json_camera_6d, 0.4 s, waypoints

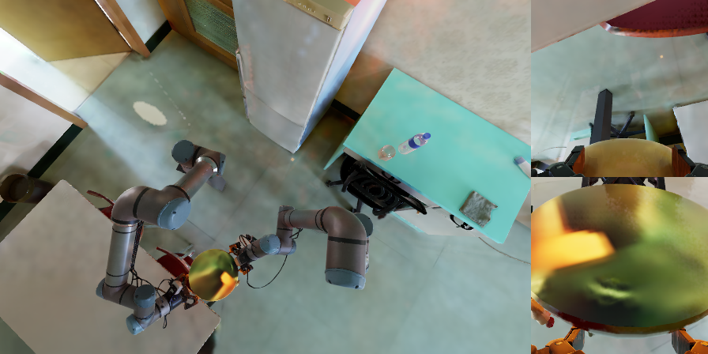R -161 420 1218, -61 48 63, -49 -85 18, 87. L -325 512 1191, 61 -20 76, -49 -85 18, 88. Camera 1366, 0 -20 -98
{"right": {"position": [-0.161, 0.420, 1.218], "rotation": [-0.627, 0.202, -0.753, -0.489, -0.854, 0.178], "gripper": 0.087}, "left": {"position": [-0.325, 0.512, 1.191], "rotation": [-0.616, 0.486, 0.620, -0.494, -0.851, 0.176], "gripper": 0.088}}

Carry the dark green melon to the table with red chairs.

{"right": {"position": [-0.166, 0.427, 1.213], "rotation": [-0.624, 0.199, -0.755, -0.482, -0.859, 0.172], "gripper": 0.088}, "left": {"position": [-0.327, 0.516, 1.190], "rotation": [-0.610, 0.488, 0.624, -0.502, -0.847, 0.172], "gripper": 0.088}}
